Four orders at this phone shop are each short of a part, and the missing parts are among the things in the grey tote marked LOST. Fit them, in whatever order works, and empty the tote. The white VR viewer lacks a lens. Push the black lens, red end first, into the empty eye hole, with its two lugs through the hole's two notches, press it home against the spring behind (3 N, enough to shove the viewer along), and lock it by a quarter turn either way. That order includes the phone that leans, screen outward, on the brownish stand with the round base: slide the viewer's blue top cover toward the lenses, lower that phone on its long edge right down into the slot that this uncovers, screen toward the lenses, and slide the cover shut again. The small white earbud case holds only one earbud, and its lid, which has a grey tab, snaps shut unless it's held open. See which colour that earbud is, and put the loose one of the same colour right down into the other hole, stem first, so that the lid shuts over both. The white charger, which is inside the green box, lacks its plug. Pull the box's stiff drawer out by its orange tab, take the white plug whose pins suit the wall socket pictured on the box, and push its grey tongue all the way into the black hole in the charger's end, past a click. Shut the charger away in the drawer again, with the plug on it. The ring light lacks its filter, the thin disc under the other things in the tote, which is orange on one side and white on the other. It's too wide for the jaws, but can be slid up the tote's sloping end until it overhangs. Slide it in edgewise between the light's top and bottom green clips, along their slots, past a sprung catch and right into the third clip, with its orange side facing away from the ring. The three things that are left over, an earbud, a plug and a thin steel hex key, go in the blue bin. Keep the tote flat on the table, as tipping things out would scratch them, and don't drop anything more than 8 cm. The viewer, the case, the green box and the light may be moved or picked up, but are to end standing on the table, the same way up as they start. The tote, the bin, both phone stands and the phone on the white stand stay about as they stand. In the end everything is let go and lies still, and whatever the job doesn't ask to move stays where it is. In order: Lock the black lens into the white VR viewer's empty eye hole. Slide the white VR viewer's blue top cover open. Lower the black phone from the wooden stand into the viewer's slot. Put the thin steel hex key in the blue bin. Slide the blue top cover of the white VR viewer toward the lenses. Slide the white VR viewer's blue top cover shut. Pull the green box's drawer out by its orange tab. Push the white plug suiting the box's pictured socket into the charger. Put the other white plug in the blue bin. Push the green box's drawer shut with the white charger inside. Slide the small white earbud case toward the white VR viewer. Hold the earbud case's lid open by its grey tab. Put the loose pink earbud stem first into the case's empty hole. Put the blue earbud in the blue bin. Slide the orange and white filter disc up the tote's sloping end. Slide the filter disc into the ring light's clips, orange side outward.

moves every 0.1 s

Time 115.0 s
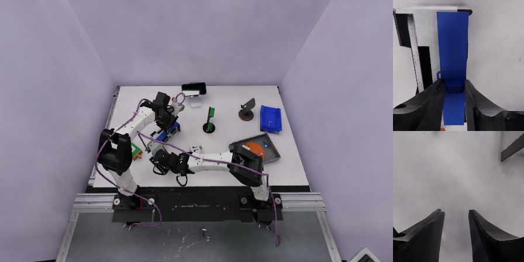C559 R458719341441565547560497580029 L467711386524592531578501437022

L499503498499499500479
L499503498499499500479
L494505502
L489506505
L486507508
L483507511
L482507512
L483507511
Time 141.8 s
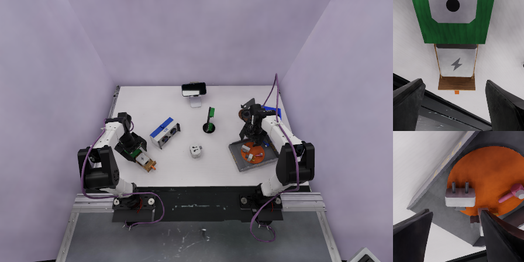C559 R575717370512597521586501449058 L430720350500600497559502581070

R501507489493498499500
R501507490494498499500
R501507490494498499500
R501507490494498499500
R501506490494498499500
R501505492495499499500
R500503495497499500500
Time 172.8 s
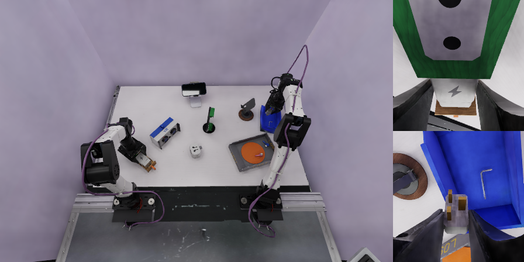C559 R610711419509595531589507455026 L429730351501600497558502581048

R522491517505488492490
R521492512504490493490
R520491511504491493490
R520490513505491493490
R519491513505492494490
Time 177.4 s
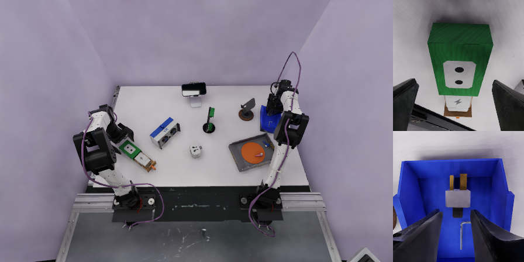C559 R619727428512591540597498474034 L408722364498600498557503582085

R500504499 L496500509499501497500
R500503499 L498500507500501497500
R500503499 L500499506500501497500
R500503499 L502499504500501496500
R500503499 L503499504500500496500
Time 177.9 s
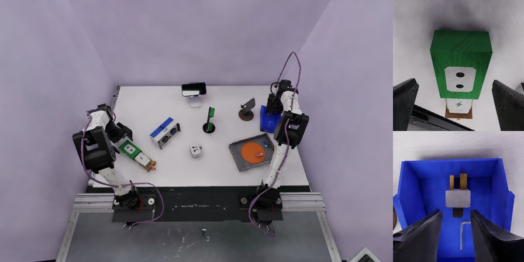C559 R619727428512591540597498474034 L406722365498600498558503582085

R500503500 L503499505500500497500
R500503500 L504499505500500497500
R500503500 L504499505500500497500
R500503500 L505500502500500497500
R500503499 L505500501
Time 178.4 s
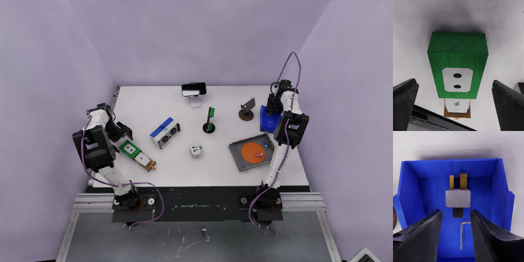C559 R619727428512591540597498474034 L406722366500600498557502582085

R500503500 L504500500
R500503500 L502500500
R500503500
R500503500
R500502500
R500487500 L501508500
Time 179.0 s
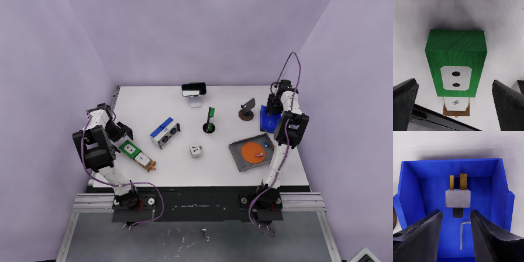C559 R619727428512591540597498474034 L407722366501600498558501582085

R500472500 L502515500500501500500
R500463499 L503520499
R496456495 L502523498
R491459488497498501500 L502523499
R488466485495498502500 L501519502
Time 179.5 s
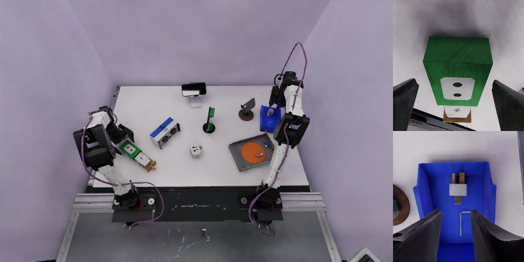C559 R620712430513589543597498474034 L407727365502600496558502582085

R478472480496496502500 L501517502
R469476477496494502500 L501515502
R461477472497492502500 L501515501
R469470479501494501500 L501512500
R469459481505494501500 L502510499
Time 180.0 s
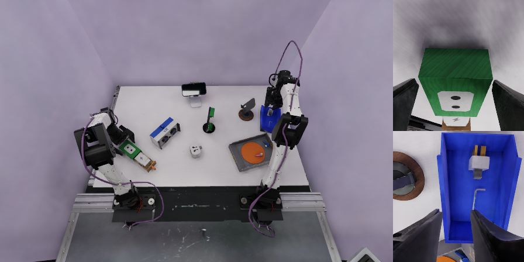C559 R610708423509592538598498480034 L407730366501600497558502582085

R469457482507493501500 L502507499
R464462478506492501500 L502507499
R468469483506493501500 L502506499
R466470486508493502500 L502506498
R465471486508493502500 L502505498
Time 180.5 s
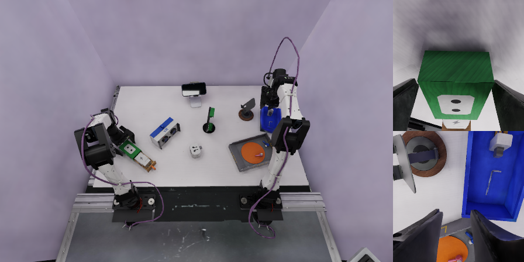C559 R599700416506591541599498488034 L407732366501600497558502582085

R461471482508492502500 L501503500
R467472487508493502500
R465471487509493503500
R465473486509493503500
R461476481508492503500
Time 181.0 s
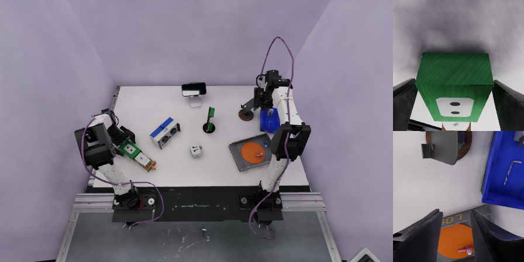C559 R586695409502590544600500496034 L408732366501600497558502582085

R466477485507493503500
R465476486508493503500
R465478485508493503500
R460481480507493503500
R466481484507493503500
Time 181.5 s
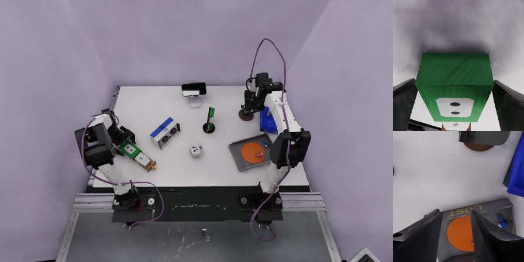C559 R572691402496588547600501507034 L408732366501600497558502582085

R466480485508494503500
R467482484508494503500
R462484480507493503500
R468484484507494502500
R468484485507494502500
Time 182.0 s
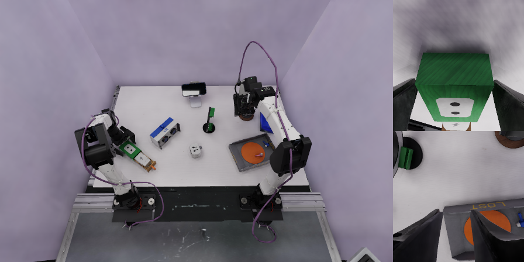C559 R558688395488586549598504517034 L408732366501600497558502582085

R470486485507495502500
R465488481507494502500
R471488484507495502500
R470487484508495502495
R470488485508496502495
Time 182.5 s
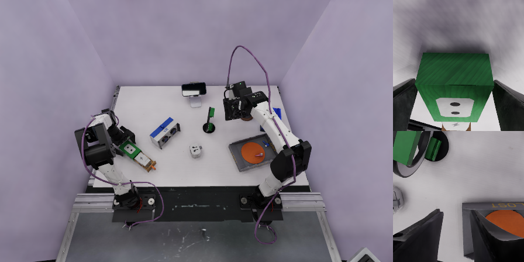C559 R545687388483585551596504526031 L408732366501600497558502582085

R464489482508495502500
R470490486507496502500
R471491486508496503500
R472492487508496503500
R466493483508495503500
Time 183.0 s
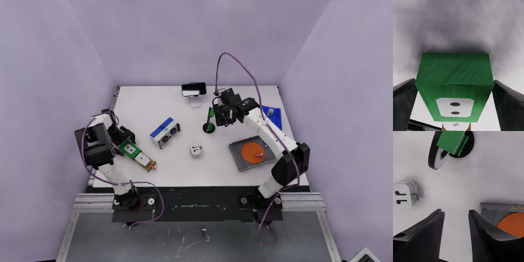C559 R532687381478583551594504534029 L408732366501600497558502582085

R471490487508496503500
R470492487508496503500
R471494487508497503500
R466495484508495504500
R471493487507496504500
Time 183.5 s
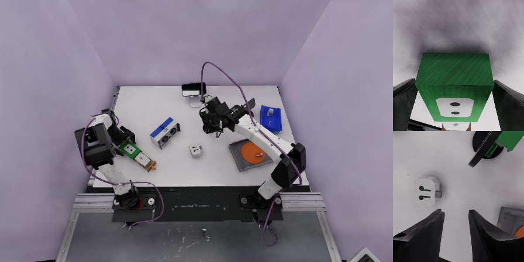C559 R518689373472581552590503544029 L408732366501600497558502582085

R471494488507496504500
R470496489508497504500
R465500486508495504500
R470501488506496503500
R470503490506496503500
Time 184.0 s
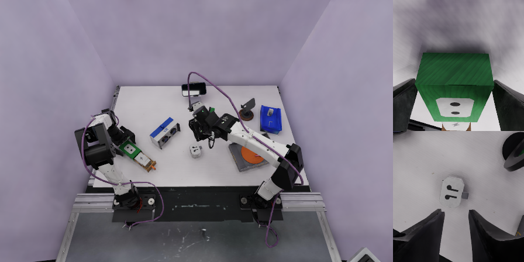C559 R506689366465577553585503552029 L408732366501600497558502582085

R468507492506497503500
R462511488506495502500
R468510489505496502500
R468511489505496502500
R469510491505497503500
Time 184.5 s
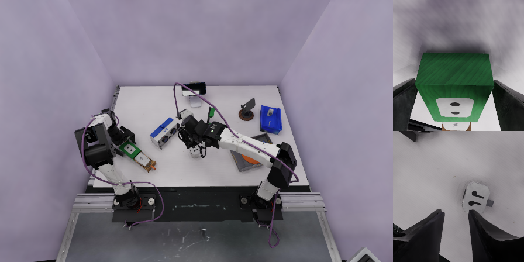C559 R493693359460575552581502559029 L408732366501600497558502582085

R463512488506496503500
R469511490505496502500
R468512490505496502500
R468511491506496503500
R462512488506495504500
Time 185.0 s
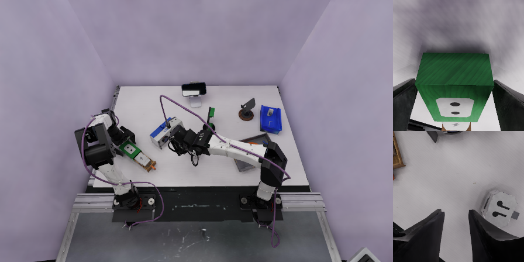C559 R482699353456574551576500565029 L408732366501600497558502582085

R468508490505496504500
R467508490505496504500
R465507492506496505500
R459508490507495505500
R464504491506496505500
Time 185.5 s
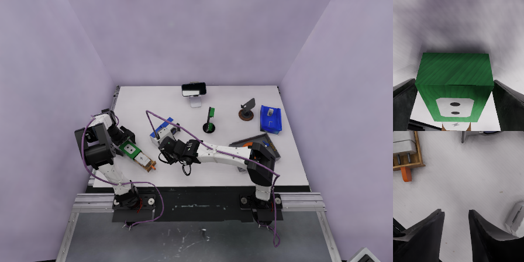C559 R471708346452573549570499571029 L408732366501600497558502581085

R463504491506496506500
R463503493506496507500
R460506492507496507500
R465505493506496506500
R469504493506496505500
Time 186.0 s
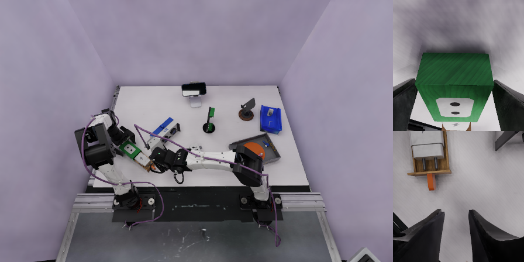C559 R460716340448571547565498576029 L408732366501600497558502581085

R473500497506497505500
R474498499506497506500
R477498499506497505500
R480498499505497505500
R482496500505498504500
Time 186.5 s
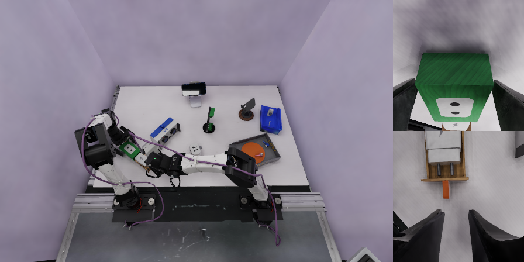C559 R454720337445570546563498578029 L408732366501600497558502581085

R483494501505498504500
R484493501505498504500
R484494501505498504500
R485495500505498504500
R487494501504499504500
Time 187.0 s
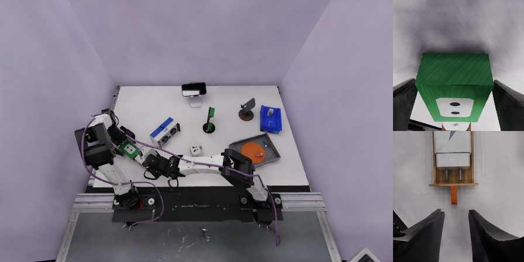C559 R451722336444569546561497579029 L408732366501600497558502581085

R489493502504499504500
R491490503504500504500
R491490504504500504500
R492490504504500503500
R492490504504500503500
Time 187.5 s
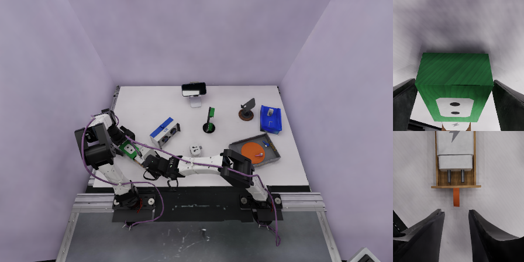C559 R450722336443568546561497579029 L408732366501600497558502581085

R493491503503500503500
R495494502502500502500
R498498501
hold
hold
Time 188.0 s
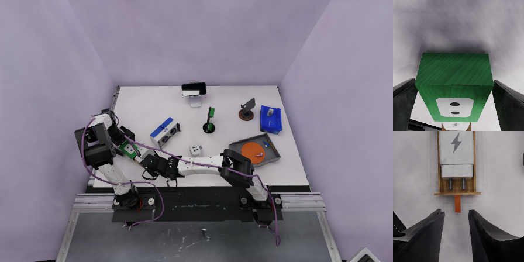C559 R448719337441565548561497579029 L408732366501600497558502581085

hold
hold
R502513501 L500500500500500500469
R503524503500499500500 L500500499500500500469
R503533503500499499495 L500500499500500500460
R506541503500498498495 L500500500500500500464
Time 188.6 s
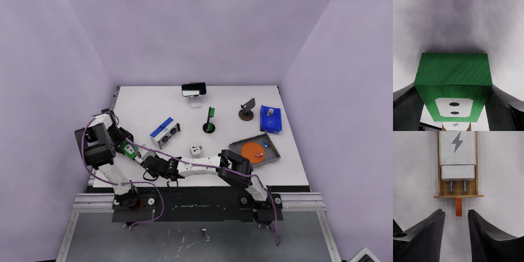C559 R448724337440564548561497579026 L408732366501600497558502581064

R502532504 L500500499500500500460
R498520506 L500500499500500500460
R492508507 L500500499500500500460
R490502509
R484498514
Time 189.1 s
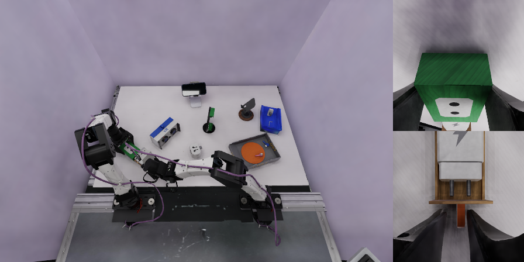C559 R445731338441564548559495580025 L408732366501600497558502581064

R482498519
R480501523
R478502525497500499500
R478503525497500499500
R479503525497499499500
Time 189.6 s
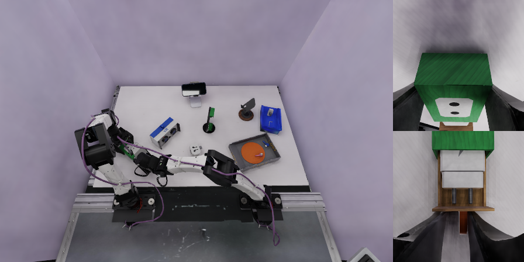C559 R434730345440563549560495580025 L407732366501600498558501581064

R489503517497499498500
R491503516497499498500
R492503515497499498500
R490503516497499498500
R494504514497500499500
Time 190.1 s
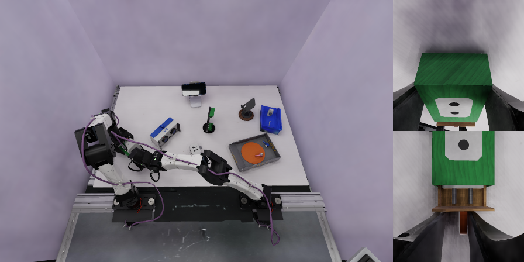C559 R427730350440563549560495580025 L407732366501600498558501581064

R497504511496500498500
R499504510496500498500
R497504511497499499500
R498504510497499499500
R499504510497499499500
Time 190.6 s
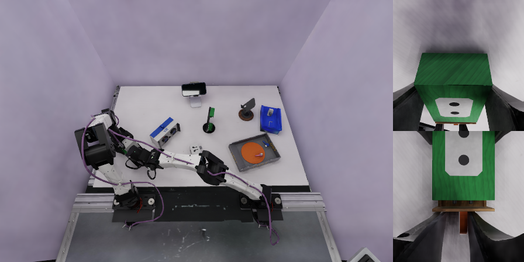C559 R425730352440564549559495580025 L407732366501600498558501581064

R498504511497500499500
R498504511497500499500
R500504509497500499500
R503504507497499499500
R503503507497500500500
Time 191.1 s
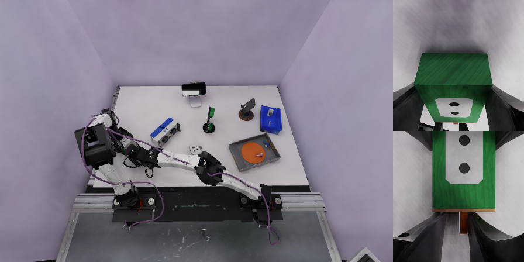C559 R423731353441564548559495580025 L407732366501600498558501581064

R503503507497500500500
R503503507
R503503507
R503503507
R503502507
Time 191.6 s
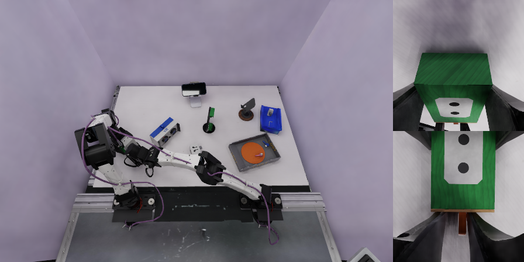C559 R423731354440565546558496581025 L407732366501600498558501581064

R502502506
R501500504
R500499502
R499498501
R499498501
R499498501
R499498501
R499498501
R499498501
R499498501
R499498501
R499498501
R505490494
R510483488501500501500
